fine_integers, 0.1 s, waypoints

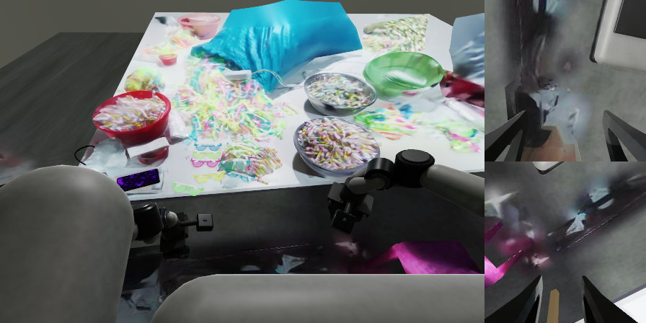R 411 -213 176, -7 5 -100, 50 86 1, 34. L 376 225 88, 2 -17 -99, -98 -19 1, 66. Base. Camera 61 58 757, 70 0 -71, 0 -100 0
41148,-21295,17618,-7968,-29505,-482,3436,37593,22474,8758,23263,-19254,1852,6560,0,0,0

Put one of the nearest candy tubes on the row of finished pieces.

41181,-21265,17662,-7967,-29516,-499,3385,37556,22501,8667,23325,-19187,1803,6464,1478,-137,0
